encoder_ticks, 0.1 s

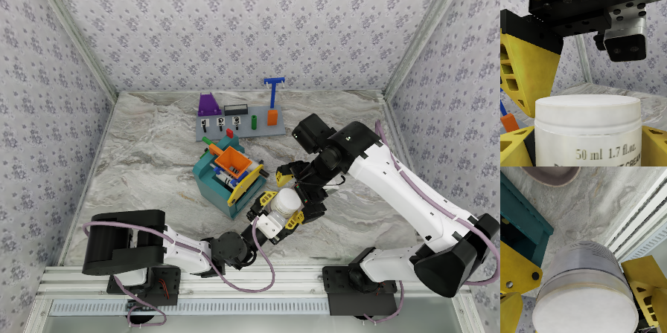R joints 37 78 78 -81 -24 105, 158 -100 225, -13 41 -90, -92 -40 -5, 88. L joints -85 99 29 78 -39 16, 153 -85 205, 71 -70 10, -67 -71 -19, 62. Camera -112 -3 855, 50 1 -86, 0 -100 -1
2471,2939,2941,1127,1770,3238,88,1085,3178,2378,2933,1609,2230,62

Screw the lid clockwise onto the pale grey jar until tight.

2474,2937,2946,1133,1762,3240,88,1087,3178,2362,2904,1610,2230,57
